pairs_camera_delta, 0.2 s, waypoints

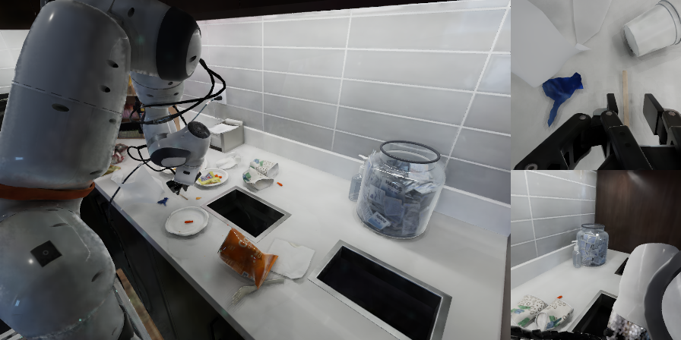R -290 78 981, -37 58 73, 69 -35 63, 32. Camera 569, -2 -88 -48

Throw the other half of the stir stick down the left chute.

position x=-2 y=+6 z=+5 rotation rx=+0.0 ry=+0.0 rz=-0.2 grip=+1
